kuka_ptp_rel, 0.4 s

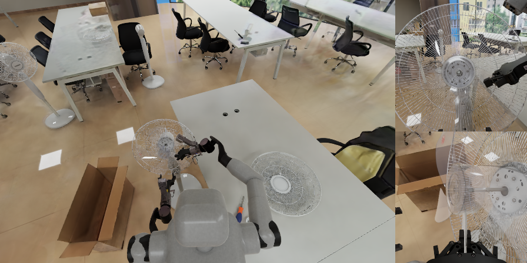R joints 64 14 -66 -62 44 33 39, 547 122 184, 18 81 -56, 96 -28 -10, 2. L joints 30 11 13 -127 -8 17 20, 418 188 156, 98 2 -21, 2 -100 0, 71. Camera -107 5 1189, 65 -3 -76, -9 -100 -3

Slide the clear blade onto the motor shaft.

R: PTP_REL {A1 0.30, A2 -0.64, A3 -0.23, A4 1.63, A5 -0.26, A6 -0.81, A7 0.65}
R: GRIP(0.0)
